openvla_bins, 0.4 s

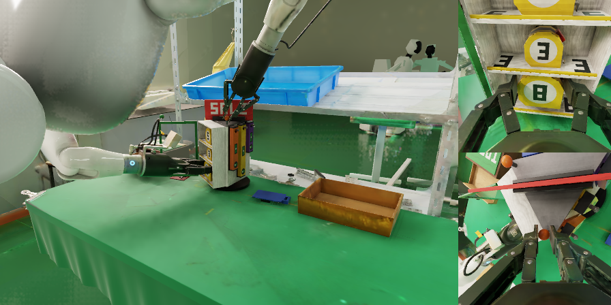R -4 -113 983, -42 74 53, 88 47 5, 16. L -68 48 1066, 82 5 56, 54 23 -81, 64. Camera 422, 0 -96 -28

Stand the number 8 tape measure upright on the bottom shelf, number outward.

128 128 128 128 128 128 40 128 132 130 128 128 128 133
